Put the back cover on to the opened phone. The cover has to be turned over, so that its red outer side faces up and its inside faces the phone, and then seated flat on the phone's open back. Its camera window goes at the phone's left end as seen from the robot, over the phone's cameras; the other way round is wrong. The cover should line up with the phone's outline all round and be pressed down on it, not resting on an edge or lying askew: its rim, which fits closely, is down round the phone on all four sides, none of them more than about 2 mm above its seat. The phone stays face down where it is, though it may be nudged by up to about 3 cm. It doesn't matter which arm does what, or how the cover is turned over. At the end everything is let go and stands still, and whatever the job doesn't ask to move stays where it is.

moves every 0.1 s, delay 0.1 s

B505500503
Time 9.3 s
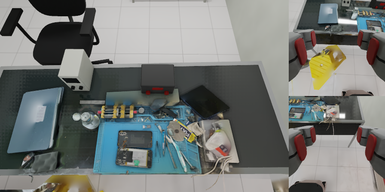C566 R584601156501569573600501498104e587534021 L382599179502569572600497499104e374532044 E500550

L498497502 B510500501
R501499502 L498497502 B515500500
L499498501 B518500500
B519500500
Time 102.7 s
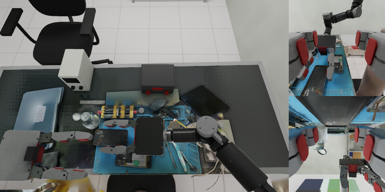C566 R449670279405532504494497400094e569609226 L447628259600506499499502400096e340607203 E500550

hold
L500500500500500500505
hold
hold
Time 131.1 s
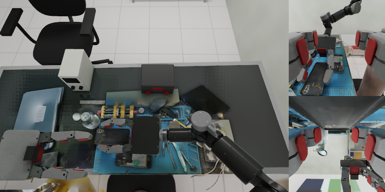C566 R446671280405532505493497400070e566603232 L446628259600506499499503400096e340607203 E500550

hold
L500500500500500500506
hold
hold
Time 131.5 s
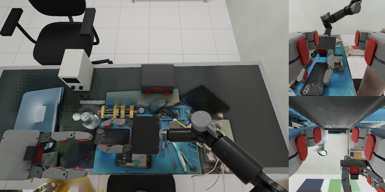C566 R446671280405532505493497400070e566603232 L446628259600506499499503400093e340607204 E500550

L500499500500500500505
hold
hold
L500500500500500500507
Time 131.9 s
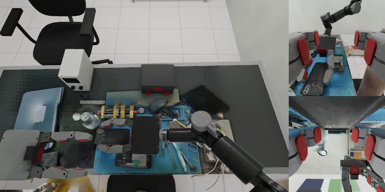C566 R446671280405532505493497400070e566603232 L446628259600506499499503400095e340607204 E500550

hold
hold
L500499500500500500505
hold
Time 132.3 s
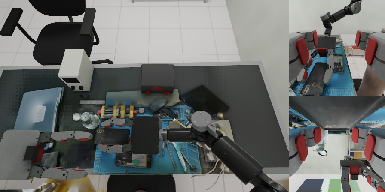C566 R446671280405532505493497400070e566603232 L446628259600506499499503400094e340607204 E500550

hold
L500500500500500500505
hold
hold
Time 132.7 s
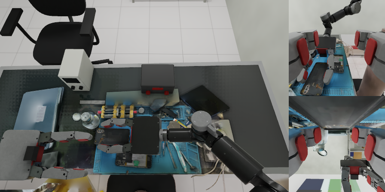C566 R446671280405532505493497400070e566603232 L446628259600506499499503400094e340607204 E500550

L500499500500500500505
hold
hold
L500500500500500500506
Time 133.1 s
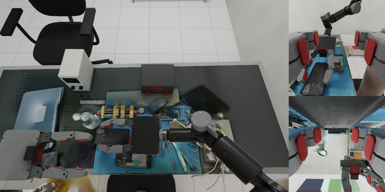C566 R446671280405532505493497400070e566603232 L446628259600506499499503400098e340607204 E500550

hold
hold
hold
hold
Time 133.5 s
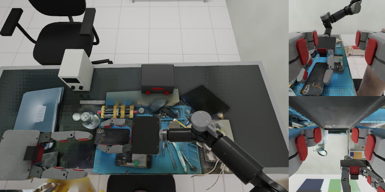C566 R446671280405532505493497400070e566603232 L446628259600506499499503400093e340607204 E500550

hold
hold
hold
hold
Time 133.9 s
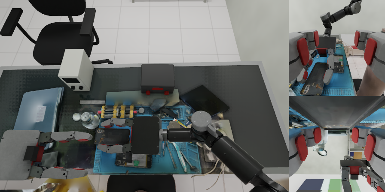C566 R446671280405532505493497400070e566603232 L446628259600506499499503400095e340607204 E500550

hold
hold
hold
hold
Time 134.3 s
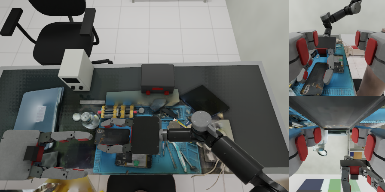C566 R446671280405532505493497400070e566603232 L446628259600506499499503400098e340607204 E500550

hold
hold
hold
hold
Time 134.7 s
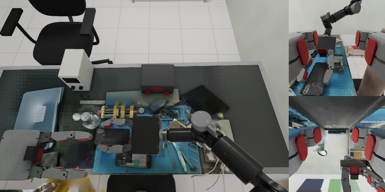C566 R446671280405532505493497400070e566603232 L446628259600506499499503400095e340607204 E500550

hold
hold
hold
hold
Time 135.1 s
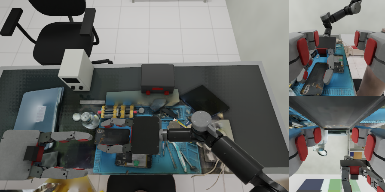C566 R446671280405532505493497400070e566603232 L446628259600506499499503400098e340607204 E500550

hold
hold
L500500500500500500505
hold
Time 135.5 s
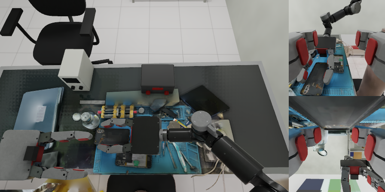C566 R446671280405532505493497400070e566603232 L446628259600506499499503400096e340607204 E500550

hold
L500499500500500500505
hold
hold
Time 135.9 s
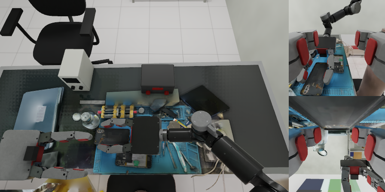C566 R446671280405532505493497400070e566603232 L446628259600506499499503400092e340607204 E500550

L500500500500500500506
hold
hold
L500500500500500500507
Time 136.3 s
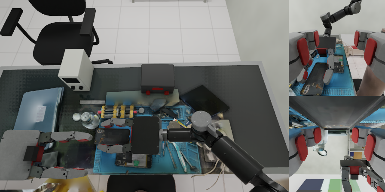C566 R446671280405532505493497400070e566603232 L446628259600506499499503400099e340607204 E500550

hold
hold
L500499500500500500507
hold
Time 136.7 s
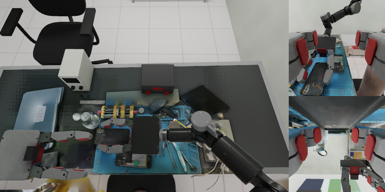C566 R446671280405532505493497400070e566603232 L446628259600506499499503400095e340607204 E500550

hold
L500500500500500500506
hold
hold
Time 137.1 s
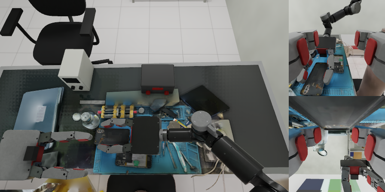C566 R446671280405532505493497400070e566603232 L446628259600506499499503400094e340607204 E500550

L500499500500500500505
hold
hold
hold
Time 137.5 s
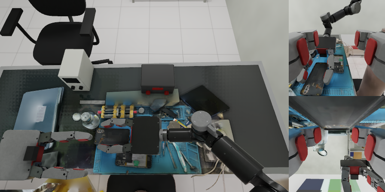C566 R446671280405532505493497400070e566603232 L446628259600506499499503400099e340607204 E500550

hold
hold
L500500500500500500505
hold
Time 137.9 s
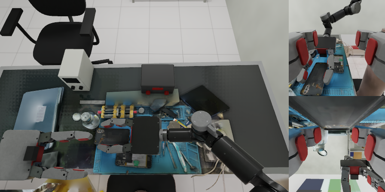C566 R446671280405532505493497400070e566603232 L446628259600506499499503400094e340607204 E500550

hold
hold
hold
hold
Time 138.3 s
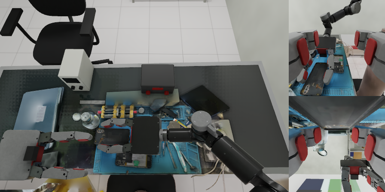C566 R446671280405532505493497400070e566603232 L446628259600506499499503400096e340607204 E500550

hold
hold
hold
hold
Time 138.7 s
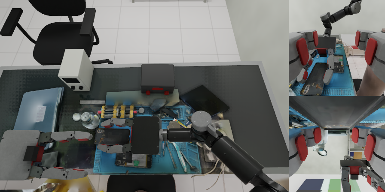C566 R446671280405532505493497400070e566603232 L446628259600506499499503400098e340607204 E500550

hold
hold
hold
hold
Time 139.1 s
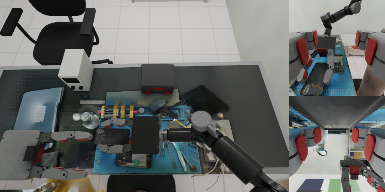C566 R446671280405532505493497400070e566603232 L446628259600506499499503400096e340607204 E500550

hold
hold
hold
hold
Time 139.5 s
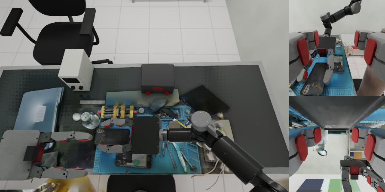C566 R446671280405532505493497400070e566603232 L446628259600506499499503400098e340607204 E500550

hold
hold
hold
hold
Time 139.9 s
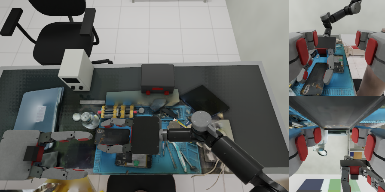C566 R446671280405532505493497400070e566603232 L446628259600506499499503400097e340607204 E500550

hold
hold
hold
hold
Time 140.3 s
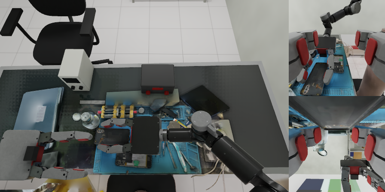C566 R446671280405532505493497400070e566603232 L446628259600506499499503400095e340607204 E500550

hold
hold
hold
L500500500500500500505
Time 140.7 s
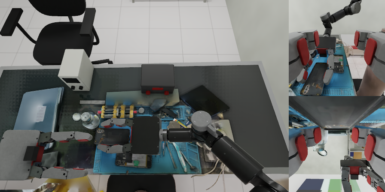C566 R446671280405532505493497400070e566603232 L446628259600506499499503400099e340607204 E500550

hold
hold
L500499500500500500506
hold
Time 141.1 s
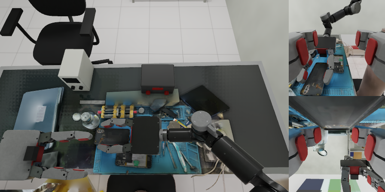C566 R446671280405532505493497400070e566603232 L446628259600506499499503400098e340607204 E500550

hold
L500500500500500500506
hold
hold
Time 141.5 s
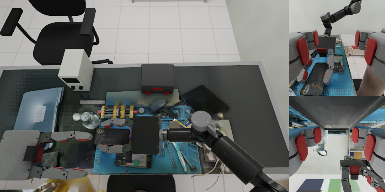C566 R446671280405532505493497400070e566603232 L446628259600506499499503400093e340607204 E500550

L500499500500500500506
hold
hold
L500500500500500500507
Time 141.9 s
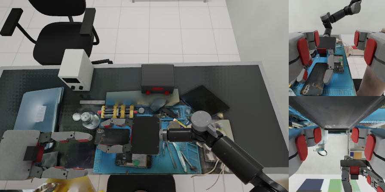C566 R446671280405532505493497400070e566603232 L446628259600506499499503400095e340607204 E500550

hold
hold
R502493500 L500499500500500500483
R503487499 L500500500500500500478
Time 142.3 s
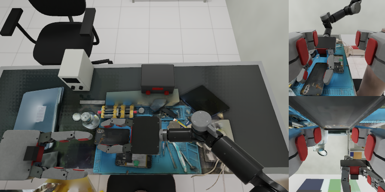C566 R445669281405531505494497400070e568605230 L446628259600506499499503400077e340607203 E500550

R507482495499501501500e527527478
R511479491499500503500 L500499500500500500506
R517475489492501505500
R521473487485502507500
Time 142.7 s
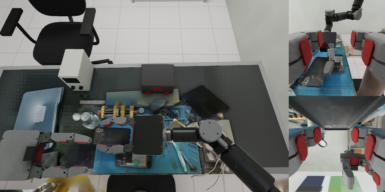C566 R450659279404527505492491401070e578612224 L446628259600506499499503400071e340607203 E500550

R523476487477504507500
R524476488468506507500 L500500500500500500506
R523481488465505507500
R523485489463505507500e515505487
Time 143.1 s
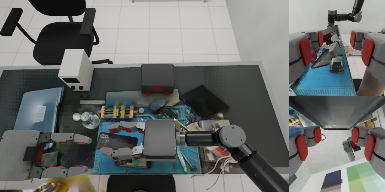C566 R459649272401516502490448415070e587616219 L446628259600506499499503400070e340607203 E500550

R521487490462504506500e512504488 L500499500500500500506
R519489490462503505500
R517490491462503505500
R516491490462503505500
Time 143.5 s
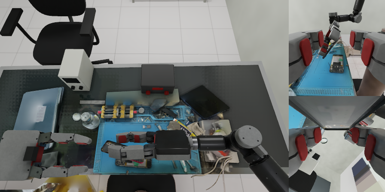C566 R467643267400507500493408461070e593617215 L446628259600506499499503400073e340607203 E500550

R513492490461502503500 L500500500500500500505
R510495490462501502500
R507497489462501502500
R504498489462501501500e509501492 L500499500500500500506
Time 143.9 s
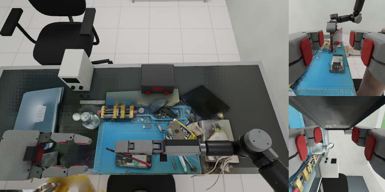C566 R471640264400503501498401513070e599617212 L446628259600506499499503400073e340607203 E500550

R503498490462500501500
R502497491461500501500
R502498494461501500500
R502499495463500500500 L500500500500500500505
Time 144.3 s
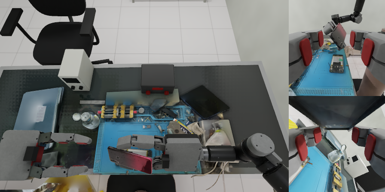C566 R472639260400501501500426567070e603616211 L446628259600506499499503400074e340607203 E500550

R501500497462500500500
R500501499462500500500
R500500499467500500500 L500500500500500500506
R500500500471500500500
